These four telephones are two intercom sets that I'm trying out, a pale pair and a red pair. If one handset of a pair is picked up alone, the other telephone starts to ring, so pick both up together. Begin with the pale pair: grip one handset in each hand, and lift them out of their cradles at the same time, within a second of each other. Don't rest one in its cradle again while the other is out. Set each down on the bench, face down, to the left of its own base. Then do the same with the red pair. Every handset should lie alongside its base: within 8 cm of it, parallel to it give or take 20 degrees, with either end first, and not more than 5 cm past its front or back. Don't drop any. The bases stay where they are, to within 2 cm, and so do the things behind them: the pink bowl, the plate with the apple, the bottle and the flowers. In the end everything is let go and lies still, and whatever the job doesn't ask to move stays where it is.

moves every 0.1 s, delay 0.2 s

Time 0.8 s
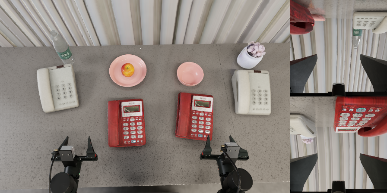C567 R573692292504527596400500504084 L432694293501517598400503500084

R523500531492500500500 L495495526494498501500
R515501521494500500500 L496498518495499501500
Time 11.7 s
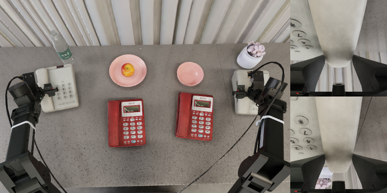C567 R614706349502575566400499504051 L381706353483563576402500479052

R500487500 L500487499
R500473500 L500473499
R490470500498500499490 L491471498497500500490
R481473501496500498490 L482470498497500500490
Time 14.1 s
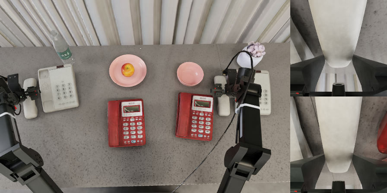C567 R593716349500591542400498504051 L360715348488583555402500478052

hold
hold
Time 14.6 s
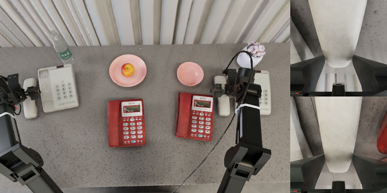C567 R593716349500591542400498504051 L360715348488583555402500478052

hold
hold
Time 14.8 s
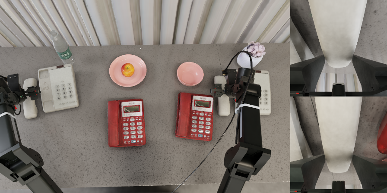C567 R593716349501591542400499504051 L360715348488583555402500479052

R501501499499500499517 L500501499500500499516
R501501499499500499517 L500501499500500499516
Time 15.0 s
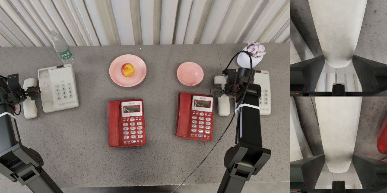C567 R593716349501591542400499504051 L360715348488583555402500479052

R501501499499500500514 L501501500500500500514
R499498500 L501498500
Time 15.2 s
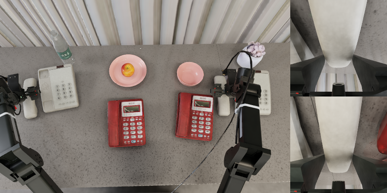C567 R593717349502591541400500505065 L360716348488583555402500479064

R499496501 L500496501
R499496502 L499495501
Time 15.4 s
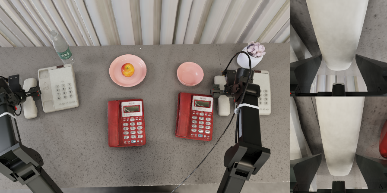C567 R593717348502592540400500505066 L360717348488583554402500479066

R500497501 L499495501
R500484498 L502476496501501500500
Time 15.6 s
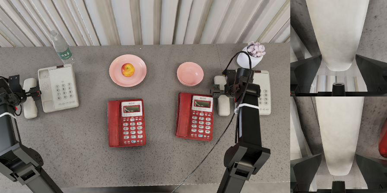C567 R593717348502591540400500505066 L360717348488583554402500479066

R500471495501500500500 L505457492502502500500
R499465493502501500500 L515452487502503500500
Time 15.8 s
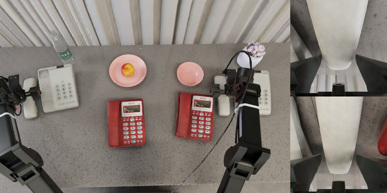C567 R593715348501591541400499504066 L360715348488583554402500479066

R497464491 L523459485501503500500
R494470490502501499500 L531479484499503499500
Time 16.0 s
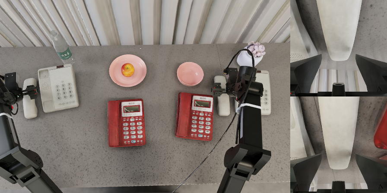C567 R593710347501591541400499505066 L362703346488581557402499480066

R492477488 L537491485498503498500
R492483489501502500500 L532495488
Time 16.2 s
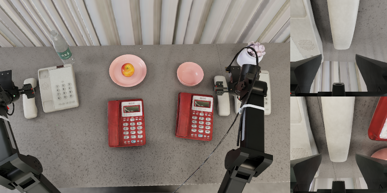C567 R592704346502591542400500505066 L367698343489581558402499482066

R490489489501502500507 L531496490499501500505
R489491488502502499507 L532499489499500501505
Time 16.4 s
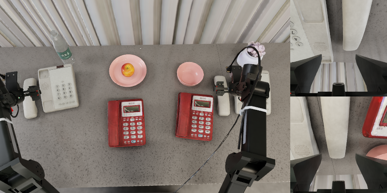C567 R591700344502590543400499505066 L374697340491582557401500485066

R488490488503501498505 L536501488
R493490494503501498500 L524500493
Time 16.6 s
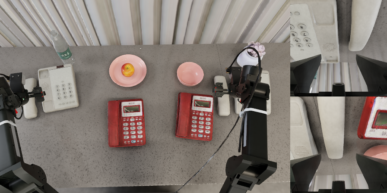C567 R588700341501591542400499506072 L380697338491582556401500485070

R492492493503502499506 L523499493500500500500
R488496489502502499506 L527500490
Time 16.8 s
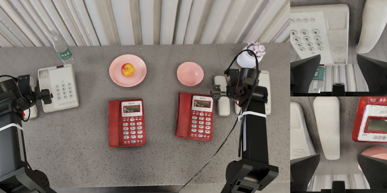C567 R586698339502590544400499505073 L387696337492582556401500486071

R484496486503502499500 L536500487
R489494493503501499500 L525499492
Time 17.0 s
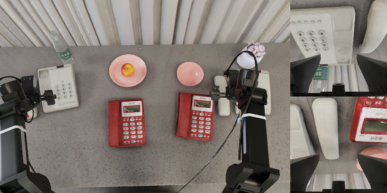C567 R584699336502590543400499506078 L391697334492583556401500486071

R490494494503502499505 L523499492500500500500
R487496491503502498505 L526501489
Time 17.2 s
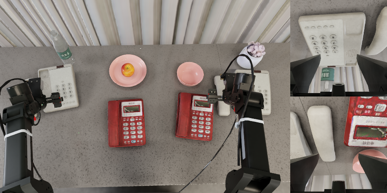C567 R581698334502590544400499506078 L398696333493582556401500488071

R482495489503502498500 L536500488499501500500
R488494494503502499500 L526499493
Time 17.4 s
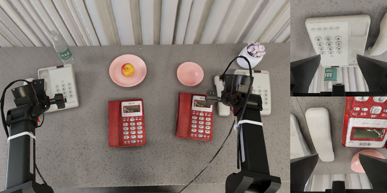C567 R579699332503590544400499507082 L402697331493583555401500488071

R489495495503502499500 L523500492500499500506
R486497493502502499500 L527501489499499500506
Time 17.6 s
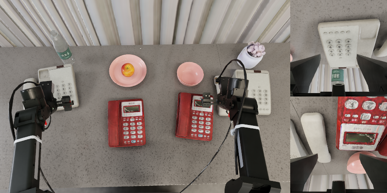C567 R575698330503589546400500507082 L409696329494583556400500490071

R480495492503502499500 L536500487
R487495496503502499500 L525500491
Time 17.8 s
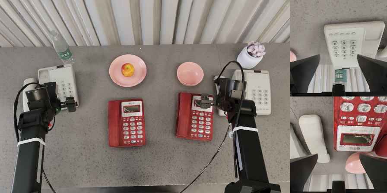C567 R573699328503589545400500508082 L414696327494583555401499490076

R488495497503502499500 L523501490
R485496496502502498500 L527501489499499500500
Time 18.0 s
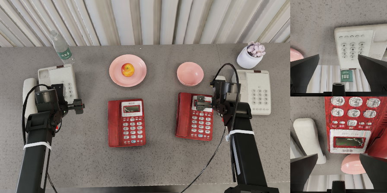C567 R569698327503589546400499508082 L421696326495583555400500491076

R479496495502502499500 L536500487
R486495497503502499500 L524500491
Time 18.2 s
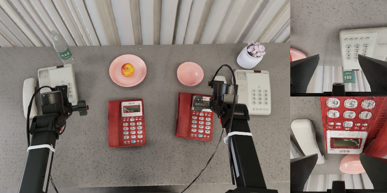C567 R566698326504588546400500508082 L425696324494583555400499491076

R487496497503502499500 L522501489499499500500
R484496496503502499500 L526501488
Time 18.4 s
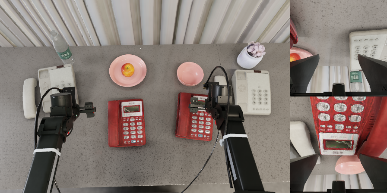C567 R562698325504588547400500508082 L432696322497583555400501493076

R479495496503502499500 L536500486499500501500
R487495498502502499500 L523501490
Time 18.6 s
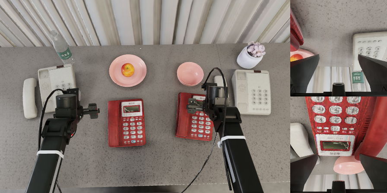C567 R559699324504588547400500509082 L436696320496583555400500492076

R488495498502502499500 L521502489499499501506
R484496496502502499500 L525501487499499501506
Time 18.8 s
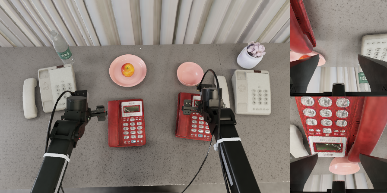C567 R556698323504588548400500509082 L444696319498584555400501495076

R480496495503502499500 L533500486
R486496496503502499500 L522501489
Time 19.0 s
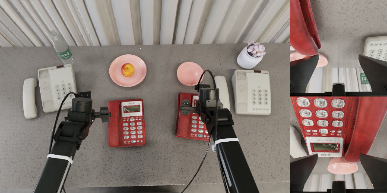C567 R553698322505588548400500509082 L448696317498584555400500495081

R491496498503503499500 L516502491499498500500
R492496498502503499500 L515501492
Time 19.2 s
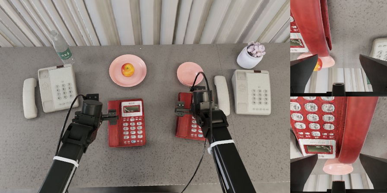C567 R549698321505587548400500509082 L454696315498584554400501496081

R491496498502502499500 L515501492
R493495498502502499500 L512500494499499501500
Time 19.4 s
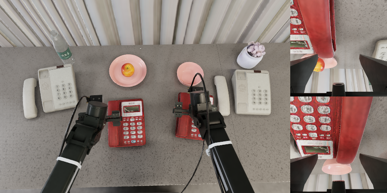C567 R547699321505587549400500510082 L457696314499584554400501496081

R495495499502502499500 L508499495
R497496499502502499500 L507499496
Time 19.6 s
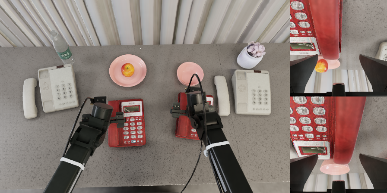C567 R545698320505587549401500510082 L460696312499584554400501496081

R497496499 L505500496
R497496499 L505500497
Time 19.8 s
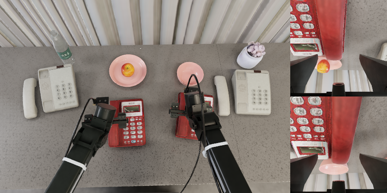C567 R544698320505587549401500510082 L462696312499585553400501496081

R497496499 L505500497
R498496499 L505499497
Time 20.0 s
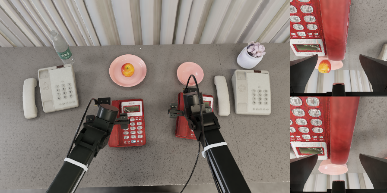C567 R543698320506587549401500510082 L463696311499585553400501496081

R500496499 L502499498
R501496500
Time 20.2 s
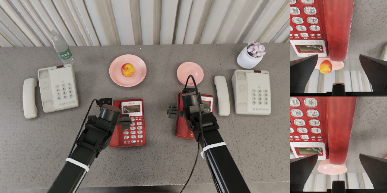C567 R542698320506587549401500510082 L465696311499585553400501496081

R502495500 L497500500
R502496500 L498499500
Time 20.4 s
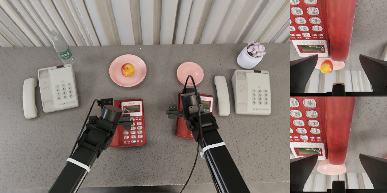C567 R542698320506587549401500511082 L465696311499585553400501496081

R502496500 L498499499
R502496500 L498499499
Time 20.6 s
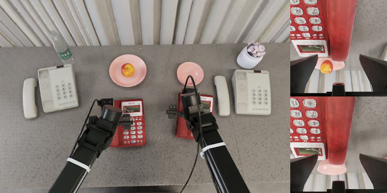C567 R542698320506587549401500511082 L465696311498585553400501496081

R501497501
R500498501
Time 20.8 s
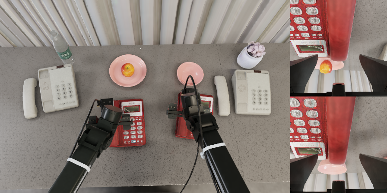C567 R542698320506587550401501511082 L465696311498585553400500495081

hold
hold
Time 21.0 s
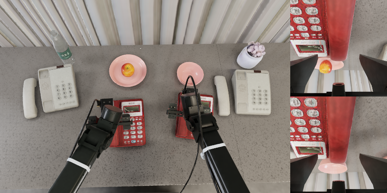C567 R542698320507586550401501512082 L465696311497585553400500495081

hold
R501507501 L500510501
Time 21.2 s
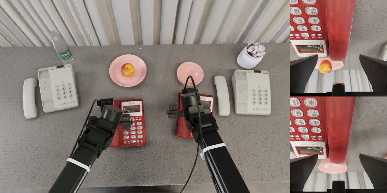C567 R542698320507586550401501512082 L465696311497585553400500495081

R501514500501500500500 L500517501
R501517500 L500519501
R501513501501500500500 L501514502501501500500
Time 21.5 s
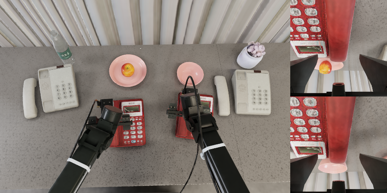C567 R542700320507586550401501512082 L464699310497585553400500495081

R500509502 L501511503
R500509501 L501509503
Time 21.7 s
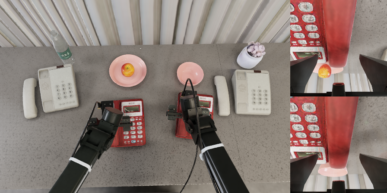C567 R542702320507586551401501512082 L464702310497585553400500495081

R501509500501501499500 L501508502
R501510500 L501508502
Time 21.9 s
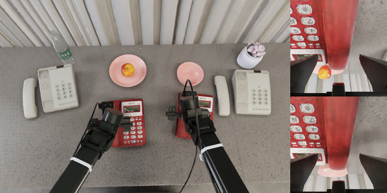C567 R542704320507585552401501512082 L464704310497585553400500495081

R500509500 L500509502
R500507501 L500507502
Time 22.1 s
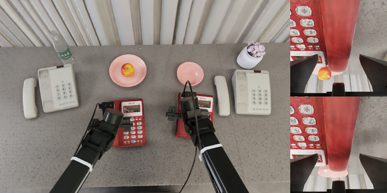C567 R543705319508585552401502512082 L464705310497585553400500495081

R500506500500500500460 L501504502500501501460
R500505500499500500460 L501502501500501501460
